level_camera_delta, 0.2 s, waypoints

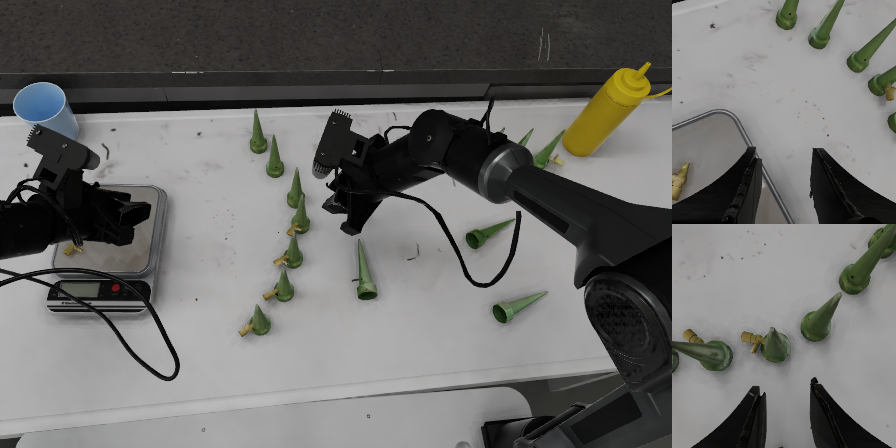R 52 610 347, -48 86 16, 28 -2 96, 25. L -216 596 311, 50 69 52, 83 -23 -50, 28. Camera 718, 8 89 44, 100 -9 0

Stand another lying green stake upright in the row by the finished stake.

R527502500489520501501 L482509505500505510501
